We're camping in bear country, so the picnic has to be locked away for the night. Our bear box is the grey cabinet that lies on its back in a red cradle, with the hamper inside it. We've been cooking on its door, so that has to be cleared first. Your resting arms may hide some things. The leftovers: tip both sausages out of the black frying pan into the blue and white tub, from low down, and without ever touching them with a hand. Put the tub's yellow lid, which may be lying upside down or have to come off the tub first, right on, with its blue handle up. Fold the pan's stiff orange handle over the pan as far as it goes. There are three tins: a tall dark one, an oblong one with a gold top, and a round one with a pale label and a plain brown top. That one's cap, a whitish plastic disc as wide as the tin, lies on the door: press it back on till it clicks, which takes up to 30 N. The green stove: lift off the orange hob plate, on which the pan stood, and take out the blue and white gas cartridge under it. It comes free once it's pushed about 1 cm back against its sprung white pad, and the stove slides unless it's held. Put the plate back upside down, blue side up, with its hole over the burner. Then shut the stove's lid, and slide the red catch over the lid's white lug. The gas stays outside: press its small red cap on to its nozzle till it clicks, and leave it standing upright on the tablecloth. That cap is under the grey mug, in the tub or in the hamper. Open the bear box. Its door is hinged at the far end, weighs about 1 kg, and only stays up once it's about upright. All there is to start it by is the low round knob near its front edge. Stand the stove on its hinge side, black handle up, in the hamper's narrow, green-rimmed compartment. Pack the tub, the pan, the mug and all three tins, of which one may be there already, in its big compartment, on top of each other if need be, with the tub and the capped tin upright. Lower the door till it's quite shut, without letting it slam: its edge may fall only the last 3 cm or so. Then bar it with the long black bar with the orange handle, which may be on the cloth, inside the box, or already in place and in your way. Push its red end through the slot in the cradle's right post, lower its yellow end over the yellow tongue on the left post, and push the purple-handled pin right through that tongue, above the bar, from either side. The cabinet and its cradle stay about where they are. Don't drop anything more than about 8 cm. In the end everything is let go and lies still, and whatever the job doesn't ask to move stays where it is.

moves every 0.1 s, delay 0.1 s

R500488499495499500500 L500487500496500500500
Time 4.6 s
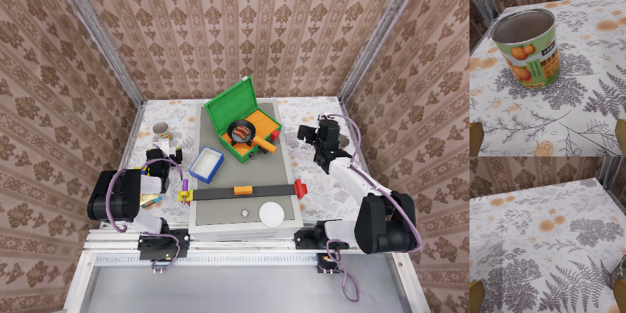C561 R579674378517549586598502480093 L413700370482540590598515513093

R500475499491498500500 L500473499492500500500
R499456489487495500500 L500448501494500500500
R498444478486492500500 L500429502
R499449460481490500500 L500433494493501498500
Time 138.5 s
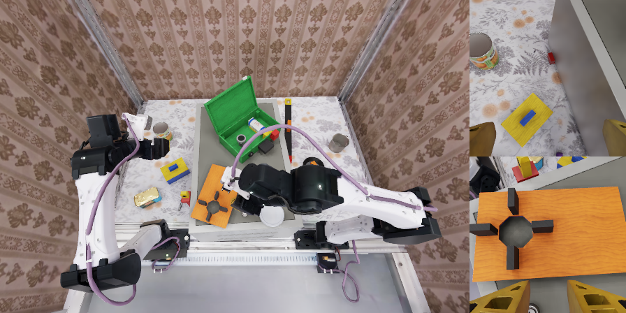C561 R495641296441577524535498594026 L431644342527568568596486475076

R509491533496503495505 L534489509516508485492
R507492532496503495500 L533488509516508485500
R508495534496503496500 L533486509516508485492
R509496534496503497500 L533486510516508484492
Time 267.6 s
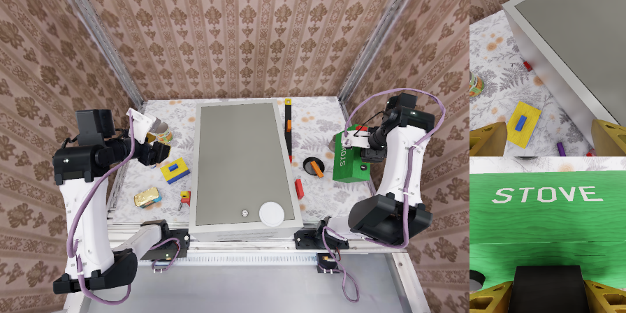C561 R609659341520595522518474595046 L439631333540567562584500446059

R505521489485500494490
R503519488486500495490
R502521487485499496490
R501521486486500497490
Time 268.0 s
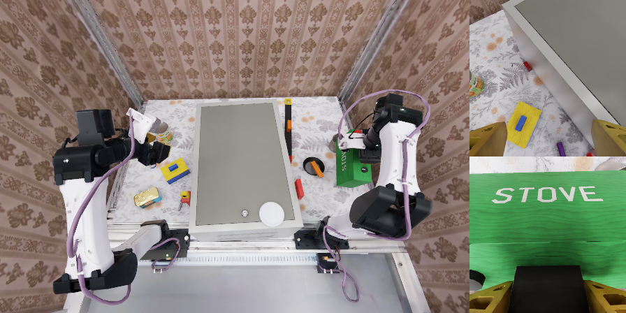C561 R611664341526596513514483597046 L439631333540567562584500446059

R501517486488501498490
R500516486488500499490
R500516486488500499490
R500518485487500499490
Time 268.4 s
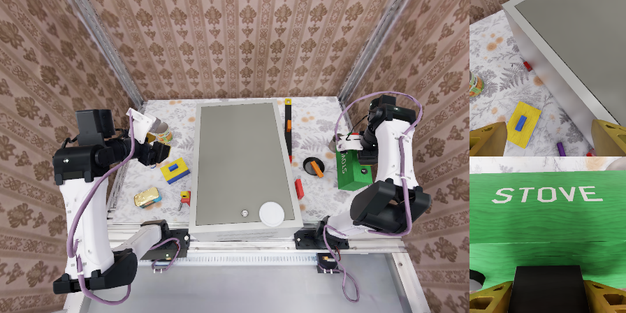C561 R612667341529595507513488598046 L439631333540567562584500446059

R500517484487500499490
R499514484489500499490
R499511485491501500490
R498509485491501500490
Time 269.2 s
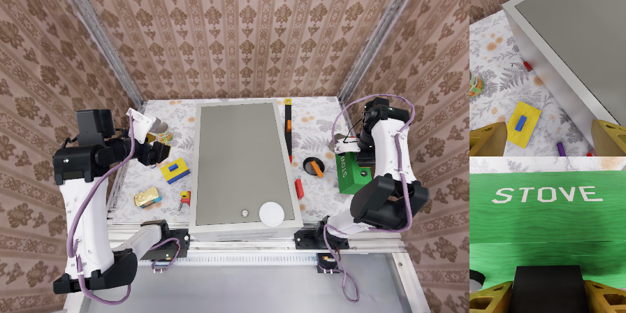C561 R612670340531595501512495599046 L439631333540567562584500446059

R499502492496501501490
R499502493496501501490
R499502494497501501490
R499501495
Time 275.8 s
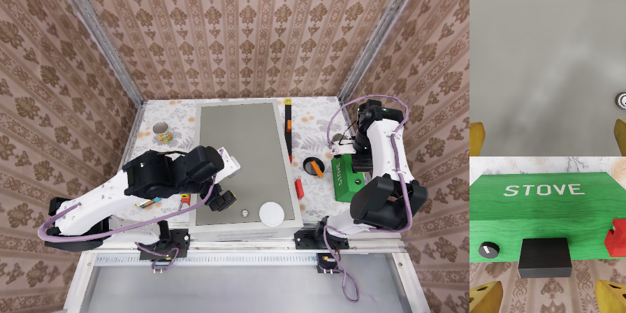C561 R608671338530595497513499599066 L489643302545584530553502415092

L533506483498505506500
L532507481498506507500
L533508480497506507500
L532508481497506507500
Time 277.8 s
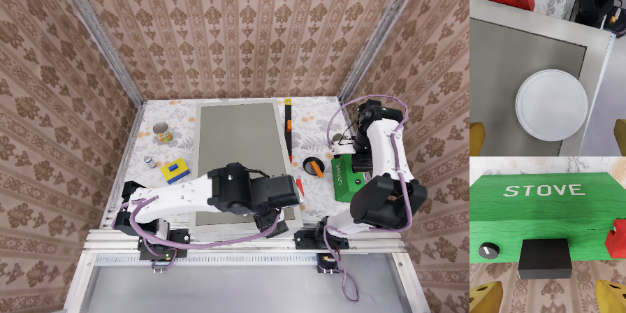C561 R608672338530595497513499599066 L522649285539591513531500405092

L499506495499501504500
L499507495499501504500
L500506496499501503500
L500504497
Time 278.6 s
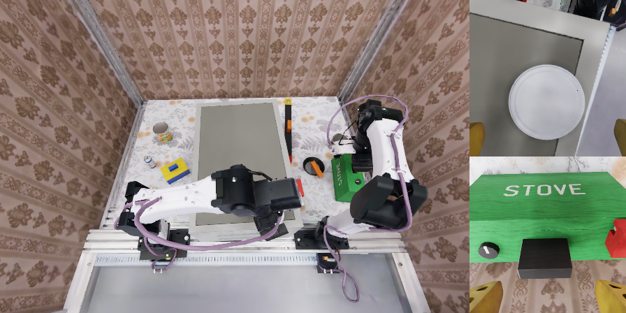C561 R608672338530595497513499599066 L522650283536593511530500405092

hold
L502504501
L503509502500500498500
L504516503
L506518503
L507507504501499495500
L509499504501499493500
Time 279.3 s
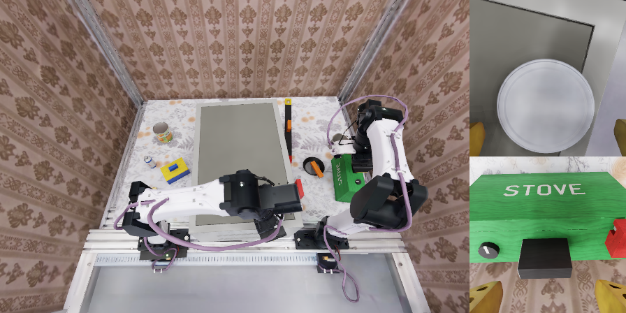C561 R608672338530595497513499599066 L522658283531594511530501405092

L508498505501499493500
L506502505501499494500
L504502505501499495500
L504501505501499495500
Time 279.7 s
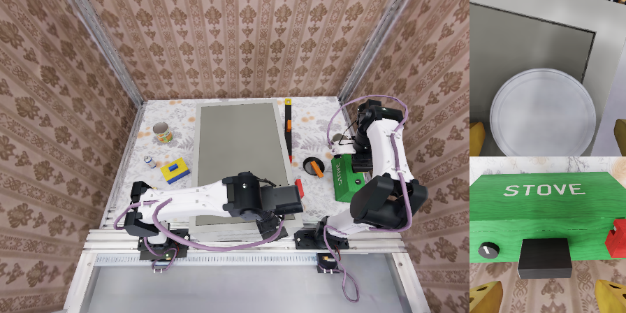C561 R608672338530595497513499599066 L523660283532594511530501405092

L505499505501499494500
L505499505501500494500
L503499505501500495500
L503499505501500496500
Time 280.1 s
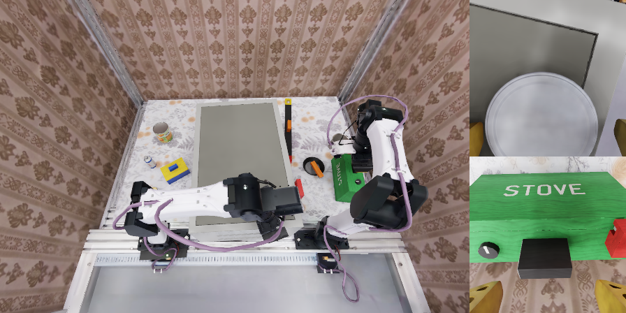C561 R608672338530595497513499599066 L524661283533594511530500405092

L502499504501500496500
L502499504501500496500
L502499505501500496500
L502499505501500497500
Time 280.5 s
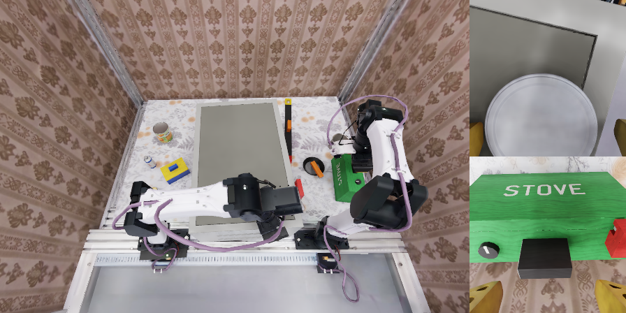C561 R608672338530595497513499599066 L524661283534594511530500405092

L502499504
L502499504
L500499504
L499499503
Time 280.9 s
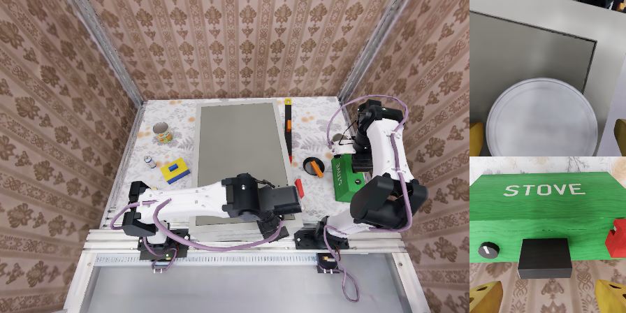C561 R608672338530595497513499599066 L525661284536593511530500405092

L499499502
hold
hold
hold
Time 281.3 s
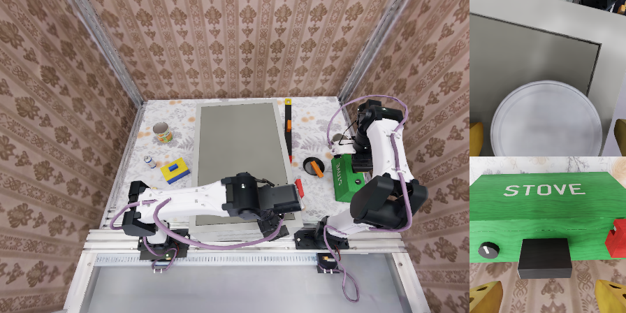C561 R608672338530595497513499599066 L525661284536593511530500405092

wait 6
L499498500
L500497500
L500497501500500500490
L501497501500500499490
L501499501500500499494
L501500501
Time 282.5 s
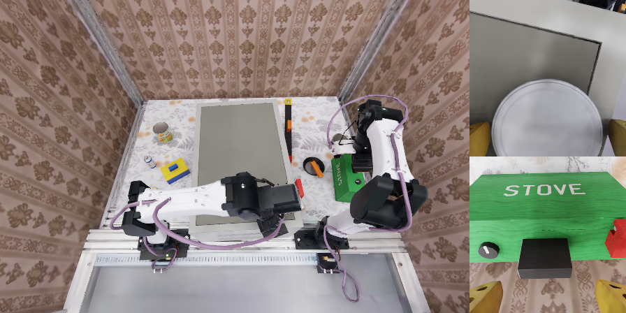C561 R608672338530595497513499599066 L525661284536593511530500405083

L501500501500500500483
L501500502500500500483
L501500501500500500490
L501500502500499499490
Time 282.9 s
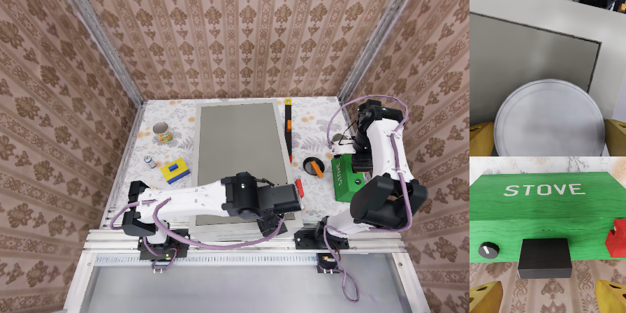C561 R608672338530595497513499599066 L525661284536593511530500405076

L501500501500499499490
L501491502500499500490
L500482502500499501490
L491477511500495501490
L481483521500491503490
L473496525500489506490
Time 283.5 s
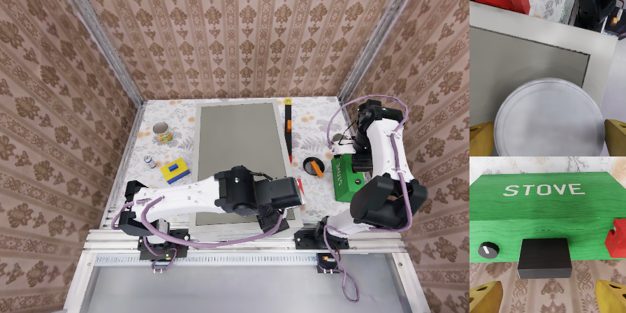C561 R608672338530595497513499599066 L524653286539591512531499405076

L468494528500488505490
L466488528501487502490
L462485530501486500490
L470489521501489500490
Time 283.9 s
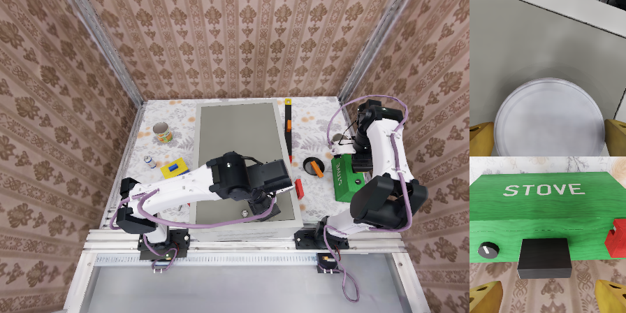C561 R608672338530595497513499599066 L517651296534593516541500409076

L470495521501489502490
L469498523501488503490
L463499529501486504490
L470498521501489503490
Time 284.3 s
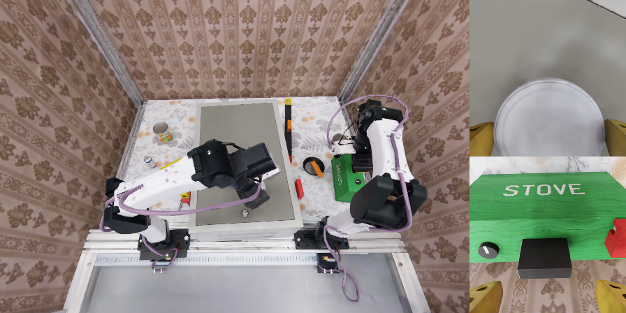C561 R608672338530595497513499599066 L509648303533592520551500414076

L469497519501489502490
L467499520501489502490
L460501526501487503490
L469500518501491503490
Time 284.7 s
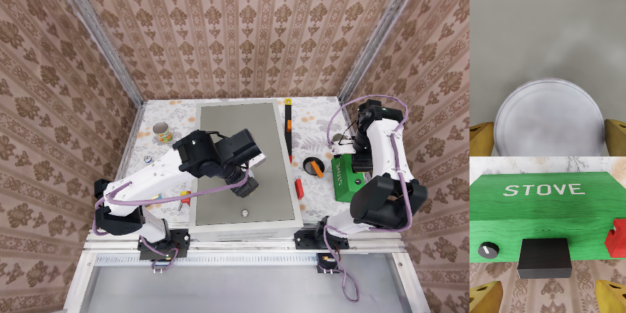C561 R608672338530595497513499599066 L500647311531592524561500420076

L469501515500492502490
L467503516500492503490
L460505522499490503490
L471503514499493502490
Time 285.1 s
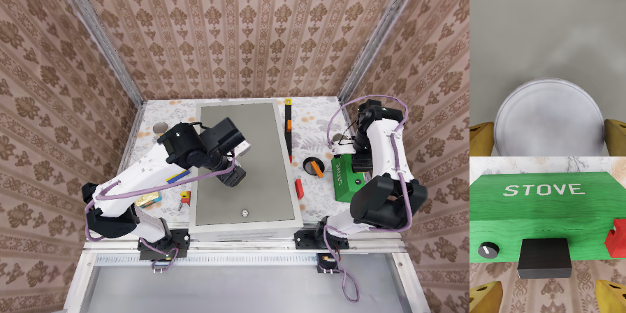C561 R608672338530595497513499599066 L490646319527592528570501428076

L471504511499495502490
L469506511498495502490
L462508516498492502490
L472505510498495502490
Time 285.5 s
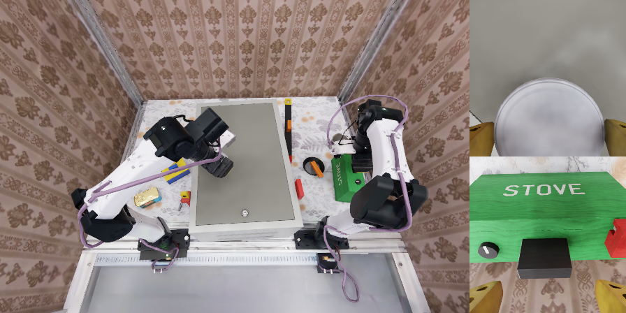C561 R608672338530595497513499599066 L479646325523592531577502436076

L474505508498496501490
L473506510498495501490
L464508515497492501490
L474505510498495501490
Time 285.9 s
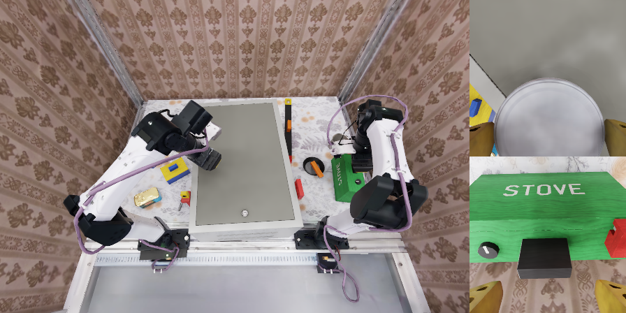C561 R608672338530595497513499599066 L469647331518593532583503444076

L476505509498496500490
L474506510498496500490
L465507515498493500490
L476505510499495500490
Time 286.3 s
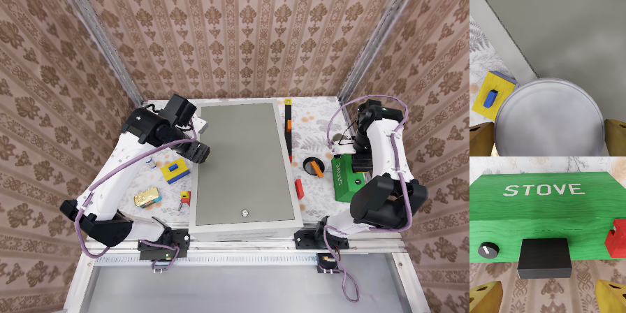C561 R608672338530595497513499599066 L459648336515593532588503452076

L479505510499496500490
L477506513499495499490
L469508520500492499490
L478508515500494499490
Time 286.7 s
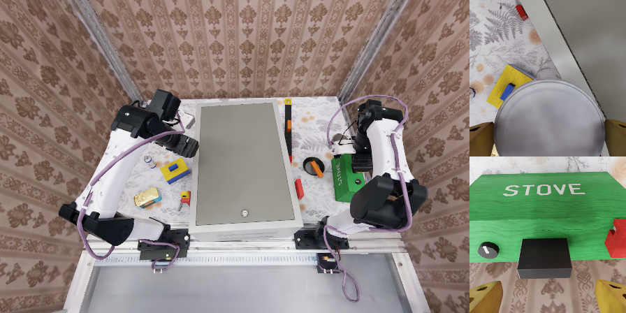C561 R608672338530595497513499599066 L448649341511594533592503461076

L483511518500496499490
L482513524501495498490
L473516530501491498490
L482515526501494499490
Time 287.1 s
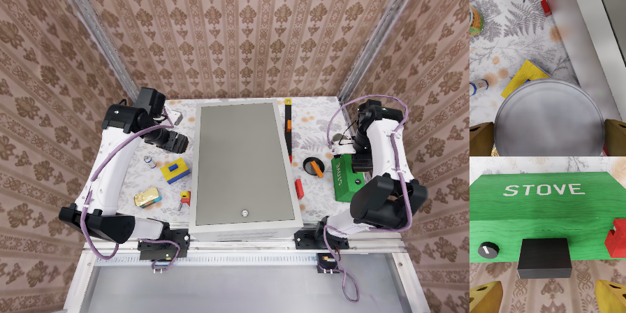C561 R608672338530595497513499599066 L439650344507594534595503470076

L485519528501495499490
L484521531502495498490
L476524535502491498490
L483520530502494498490
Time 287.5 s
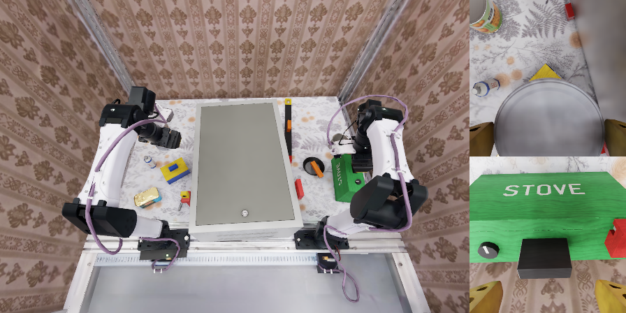C561 R608672338530595497513499599066 L431654350504594535598504479076

L486522531502495498490
L485524532503494498490
L478529536502491498490
L485525530502494498490
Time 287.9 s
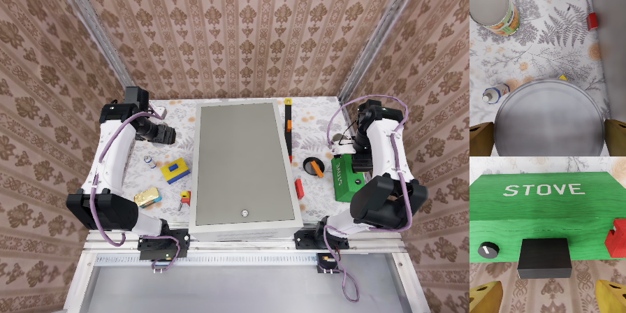C561 R608672338530595497513499599066 L424660357501593536599503488076

L486525531503494498490
L485527532504493498490
L480532536503491497490
L485527530502492497490
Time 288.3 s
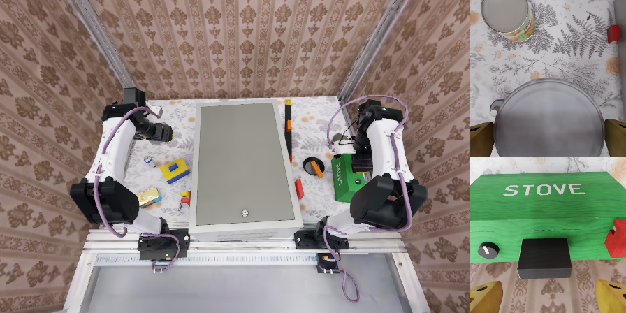C561 R608672338530595497513499599066 L417666363499593537600504495076

L486527530502492497490
L487525529503492497490
L485528530502491497490
L485528527502491497490
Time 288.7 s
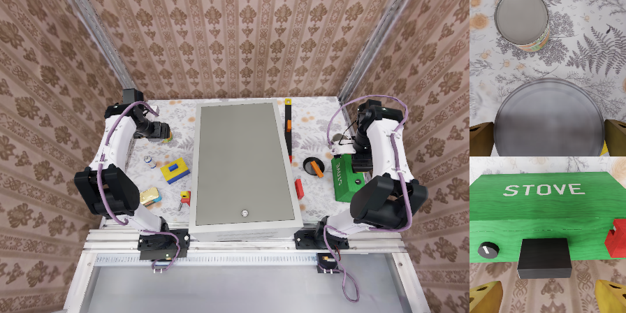C561 R608672338530595497513499599066 L412672370497593538600503502076

L490523522502493497490
L492518519502494498490
L493517517501495498490
L493519517500495498490
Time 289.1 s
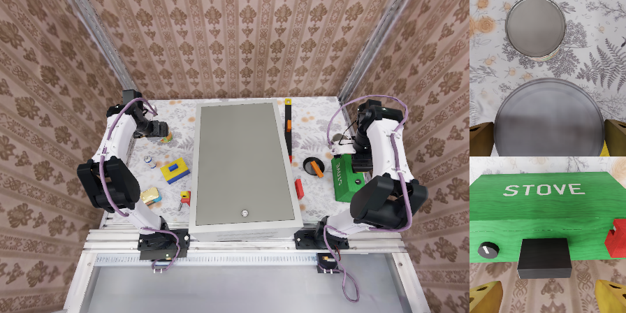C561 R608672338530595497513499599066 L408676375496592538600502507076

L493517516500495498490
L494513516501496498490
L494510517502496498490
L494509518503496499490
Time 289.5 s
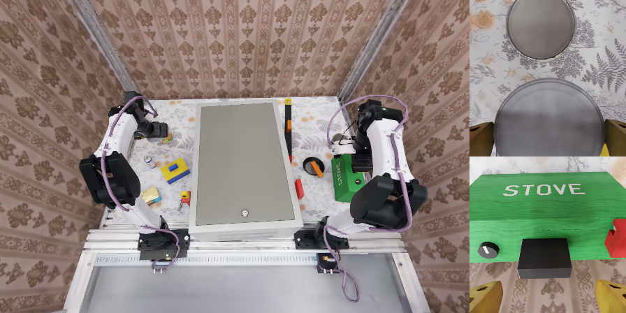C561 R608672338530595497513499599066 L407681376496593535600501509076

L494508518503496499490
L496505516503496499490
L497503515503497499490
L497502514503497499490
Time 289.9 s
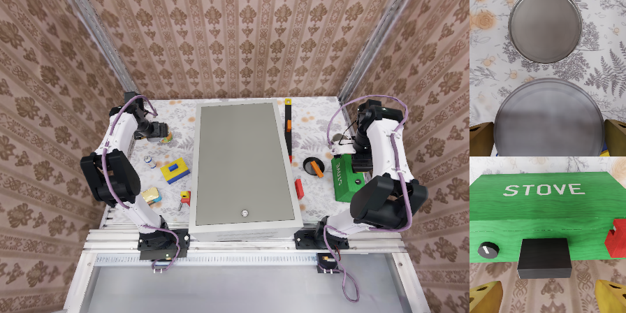C561 R608672338530595497513499599066 L406682377495594535599501511076

L497503513503497499490
L498504512503497499490
L498504510502498499490
L499501507
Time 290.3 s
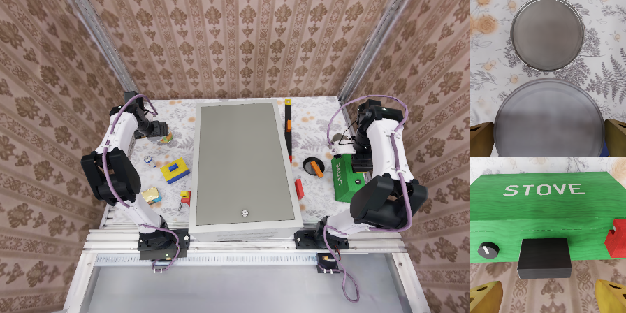C561 R608672338530595497513499599066 L405683379495593536599500512076

L500499504
L500499502
hold
hold
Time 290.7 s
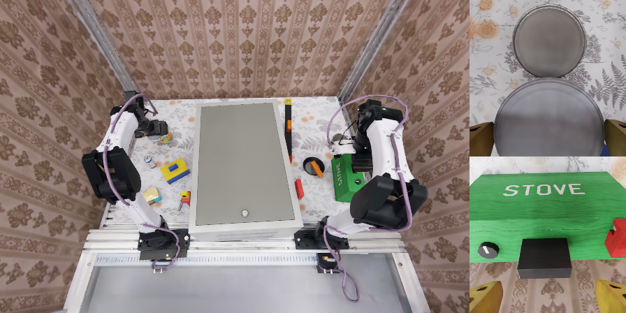C561 R608672338530595497513499599066 L405683380495593537599500513076

hold
L500502507
L499504515
L498509526
L498512529
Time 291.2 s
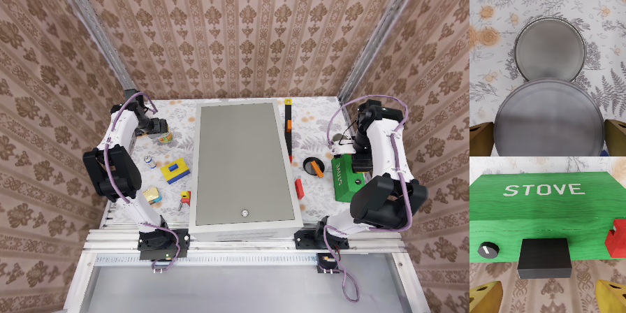C561 R608672338530595497513499599066 L404683384495592538599500513076

L499511522
L500509518
L501506515
L501506515500500500490
